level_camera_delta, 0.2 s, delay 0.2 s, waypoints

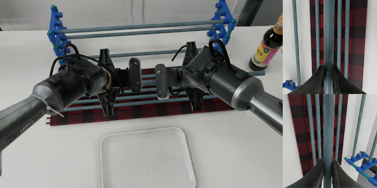R 133 532 389, 7 85 52, -8 -51 85, 12. L -67 557 387, 15 85 50, 7 50 -86, 12. Camera 717, 1 84 54, 100 -1 0

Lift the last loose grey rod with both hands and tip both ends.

R550483499497501467488 L565533500498499468488
